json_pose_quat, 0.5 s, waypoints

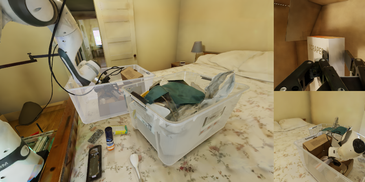R 458 400 14, 61 -16 -78, -79 -4 -61, 36. Camera 394 -385 431, 24 86 -45, 95 -31 -8
{"arm": {"position": [0.458, 0.400, 0.014], "rotation": [0.171, -0.662, 0.672, -0.284], "gripper": 0.036}}

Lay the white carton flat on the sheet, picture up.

{"arm": {"position": [0.413, 0.369, 0.096], "rotation": [0.144, -0.699, 0.652, -0.257], "gripper": 0.001}}
